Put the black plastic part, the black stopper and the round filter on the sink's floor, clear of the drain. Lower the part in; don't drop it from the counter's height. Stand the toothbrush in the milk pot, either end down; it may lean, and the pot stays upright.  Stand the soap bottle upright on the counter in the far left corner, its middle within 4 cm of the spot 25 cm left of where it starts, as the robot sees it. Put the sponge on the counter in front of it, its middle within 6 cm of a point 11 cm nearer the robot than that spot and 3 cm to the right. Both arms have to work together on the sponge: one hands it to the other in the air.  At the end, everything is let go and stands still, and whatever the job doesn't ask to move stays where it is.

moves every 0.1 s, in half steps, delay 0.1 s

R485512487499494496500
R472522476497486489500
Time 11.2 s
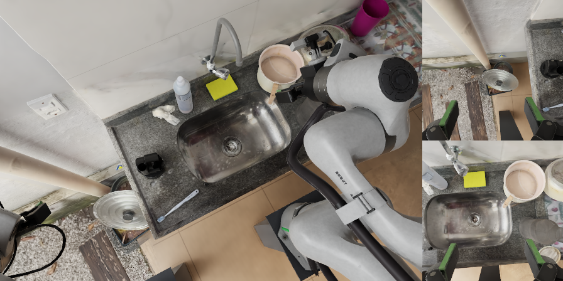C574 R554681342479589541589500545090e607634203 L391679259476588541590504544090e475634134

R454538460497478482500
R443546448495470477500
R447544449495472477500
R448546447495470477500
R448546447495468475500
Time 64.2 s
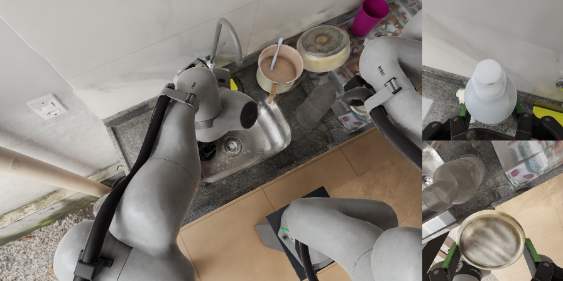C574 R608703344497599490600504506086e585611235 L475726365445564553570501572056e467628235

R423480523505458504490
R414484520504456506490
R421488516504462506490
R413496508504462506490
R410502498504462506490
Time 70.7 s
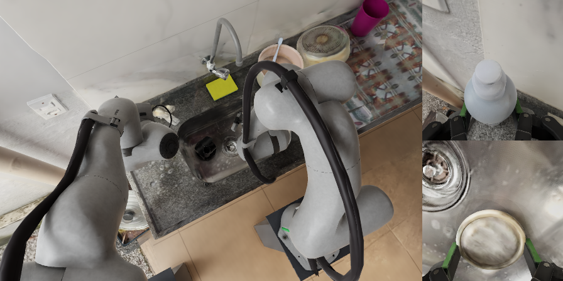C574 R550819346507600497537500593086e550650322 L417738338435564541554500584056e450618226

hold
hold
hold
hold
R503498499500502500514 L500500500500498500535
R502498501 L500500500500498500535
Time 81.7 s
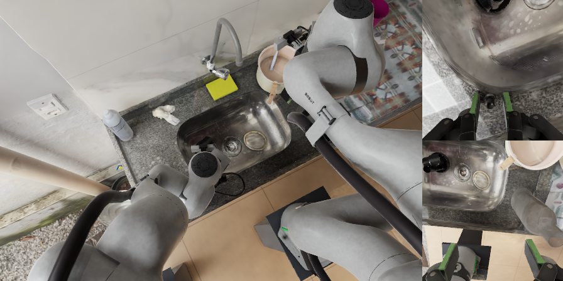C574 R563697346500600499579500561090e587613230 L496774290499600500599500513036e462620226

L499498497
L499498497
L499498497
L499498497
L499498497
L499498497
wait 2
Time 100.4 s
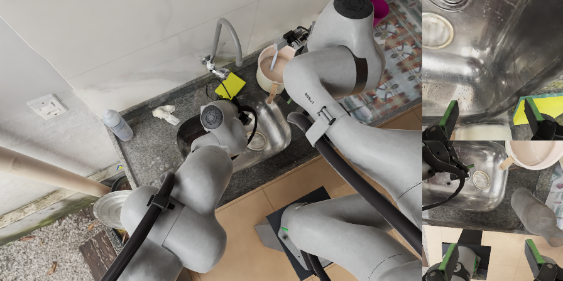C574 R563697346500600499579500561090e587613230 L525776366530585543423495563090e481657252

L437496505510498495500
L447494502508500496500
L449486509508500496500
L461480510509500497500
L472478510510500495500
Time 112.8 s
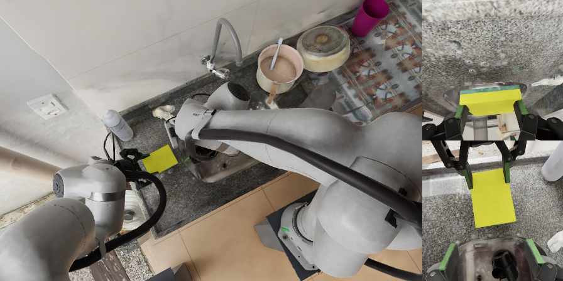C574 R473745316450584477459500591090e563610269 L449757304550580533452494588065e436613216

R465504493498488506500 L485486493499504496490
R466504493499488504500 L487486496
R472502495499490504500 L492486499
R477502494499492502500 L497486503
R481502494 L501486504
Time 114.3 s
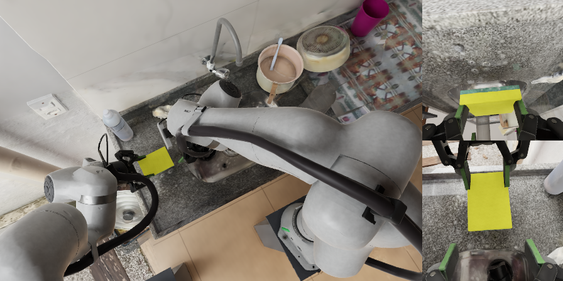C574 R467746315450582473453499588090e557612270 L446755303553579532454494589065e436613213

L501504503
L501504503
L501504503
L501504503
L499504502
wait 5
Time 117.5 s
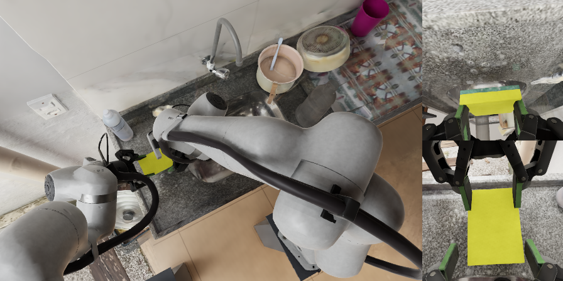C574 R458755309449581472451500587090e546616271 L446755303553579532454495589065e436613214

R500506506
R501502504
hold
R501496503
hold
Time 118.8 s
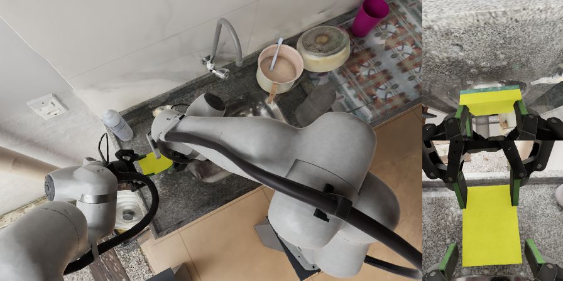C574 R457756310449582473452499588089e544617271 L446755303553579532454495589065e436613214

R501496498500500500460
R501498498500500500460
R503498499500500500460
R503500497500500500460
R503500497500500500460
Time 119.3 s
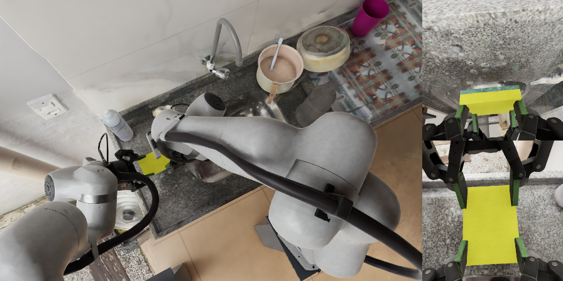C574 R457756310449582473452499588065e544617271 L446755303552579532454495588065e436613214

R503500497500500500460
hold
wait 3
L503498499498500499526
L501498498500500500526
L500498500500500500526
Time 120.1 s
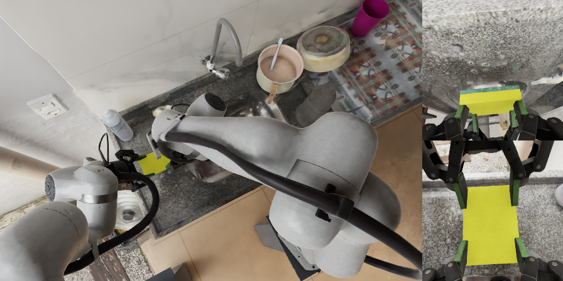C574 R458756310449582473452499588065e545617271 L446755303553579532454495589068e436613214

L500498500500500500519
L500500500500500500510
R499500504
R498500506
R498500506
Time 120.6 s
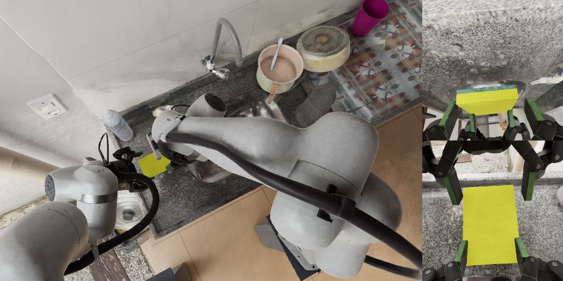C574 R458756309449582473452499588065e545616271 L446755303552579532454495588091e436612213

R499500504
R499500504
R499500504
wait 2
L481492487
L463482478
L440468464
L426456455
L425452453
R490504505 L430446450
R484510510 L435442447
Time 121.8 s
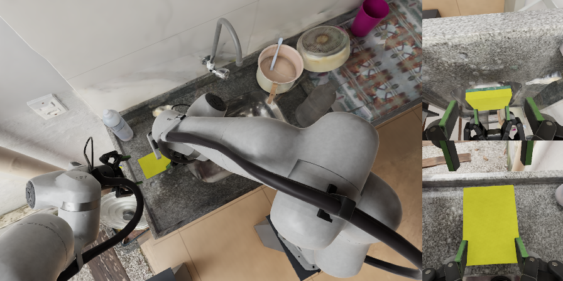C574 R458756310449582473452499588065e545617271 L435749297552579533453494588091e438611207

R476516515 L436438445
R481518513 L453452457
R475528517 L453450457
R468536521497500497490 L452448455
R460540527 L443442450
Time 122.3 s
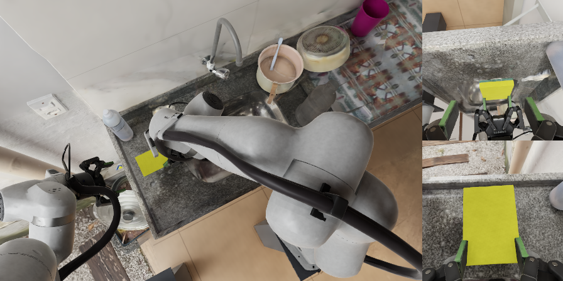C574 R455756312448582474452498588065e543618271 L426741291552579533454494588091e441608198

R467536519 L454454460
R465544518 L452452459
R466546514 L455452458
R466548514494502498490 L453452457
R470542509 L457458465
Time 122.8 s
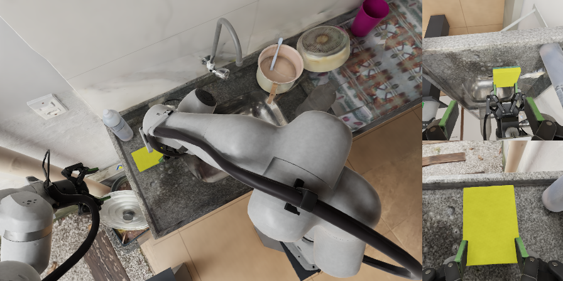C574 R450760316449582475453498588065e536622273 L417733284552579532454494588091e445608191

R475544507 L463462471
R480544502 L468468477
R483544501 L470470482
R485540499 L471474484
R486536498 L474476489
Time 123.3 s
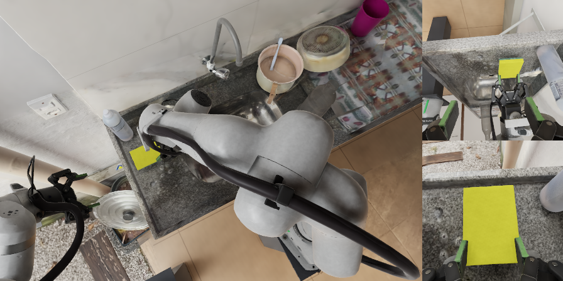C574 R447766319449582475454498589065e531626275 L412728279552579533453494588091e448608187

R489534496 L479480493
R490534492 L484486497
R492534491 L485488499
R492534491 L487490500
R492528491 L487490500
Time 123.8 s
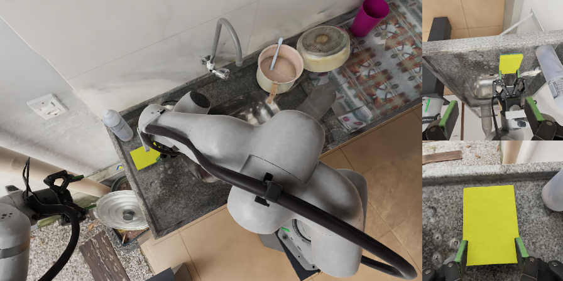C574 R447770319449582475454498589065e528628276 L411726277552579533453494588091e449608186

R492522493 L487490500
R494516492 L487492500
R494514492 L491496501
R494514492 L495500503
R494514492
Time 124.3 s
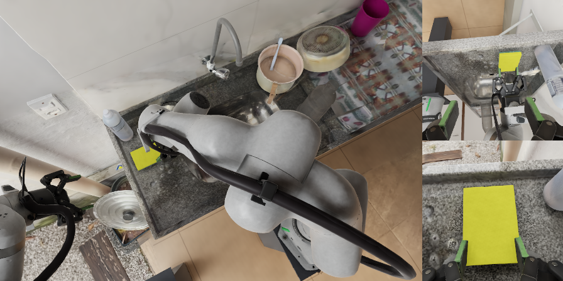C574 R446771319449582475454499589065e527630277 L409724277552579533454494588091e448608186

R496512492 L499504502
R497510495 L499504502
R499506497 L499504502
hold
hold
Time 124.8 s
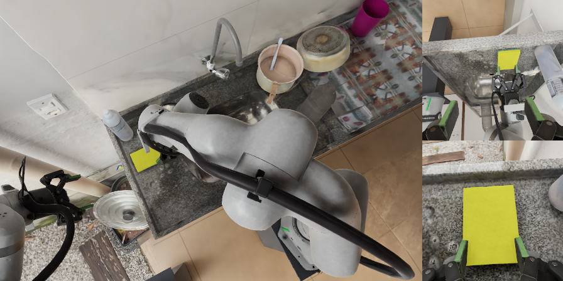C574 R446773318449582473453500588065e526631277 L409725277553579532454495588091e448608186

hold
hold
hold
hold
R500498500500500500526
R500498500500500500526
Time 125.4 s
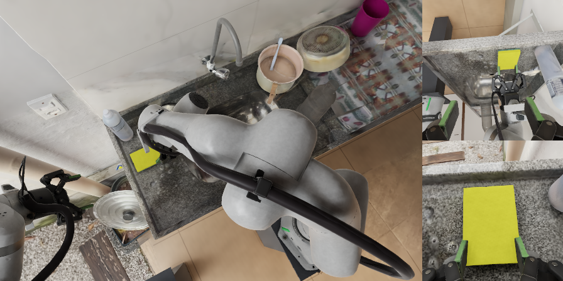C574 R446773318449582473453500588065e526631277 L409725277553579532454495588091e447608187

R500498500500500500525
R500498500500500500519
R500498500500500500509
hold
hold
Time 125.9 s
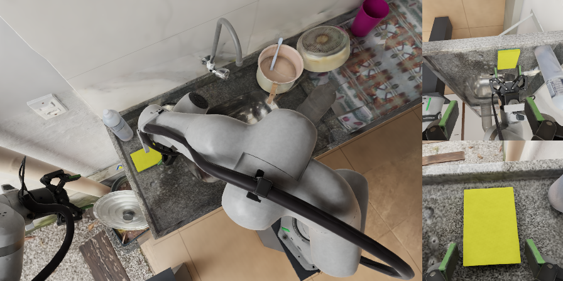C574 R445773318449582473453500588090e527630277 L409725277553579532454495588091e447608187

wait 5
R510486503
R518472508
R532448511
R548426509
R556406491
R559392475
R553396458
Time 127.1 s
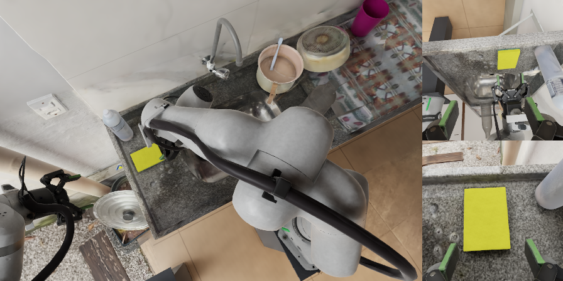C574 R449762321448582474453498588090e534624276 L409725277553579532454495588091e447608187

R550404449
R541436457
R533466469
R525490481500502494500
R520504490502502492500
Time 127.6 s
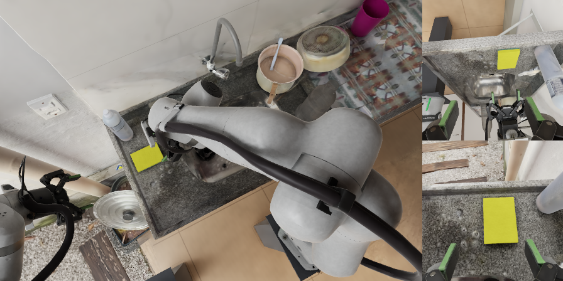C574 R453749316447580472452499588090e546616273 L409725277553579532454495589091e447608187

R517508493502502492500
R514506496502502492500
R509502497502502494500
R506498500
R502496501
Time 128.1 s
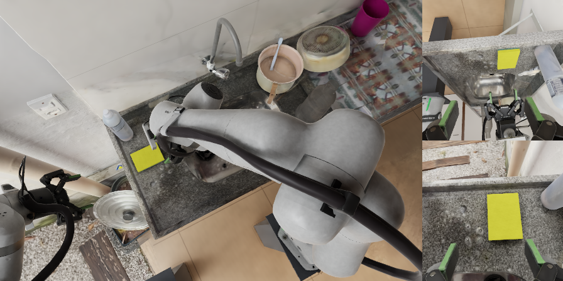C574 R455750315449582472453500588090e547616272 L409725278553579532454495589091e448608186

R501496503
hold
hold
hold
hold
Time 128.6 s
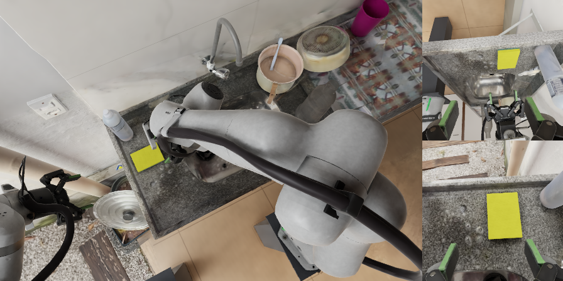C574 R455750315449582473453500588090e547616272 L409725278553579532454495589091e448608186

hold
hold
hold
hold
hold
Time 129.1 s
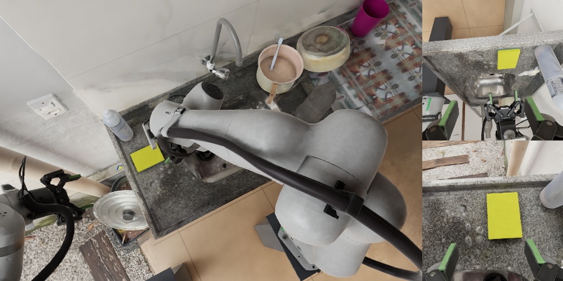C574 R455750315449582473453500588090e547616272 L409725277553579532454495589091e448608186

hold
hold
hold
hold
hold
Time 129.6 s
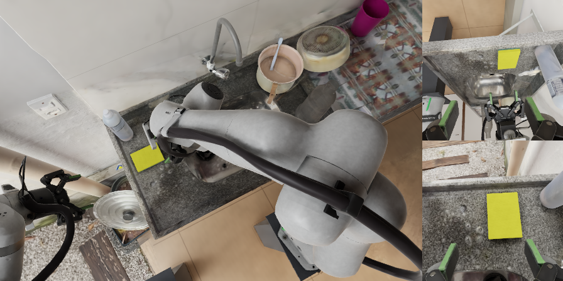C574 R455750315449582473453500588090e547616272 L409725277553579532454495589091e448608186

done
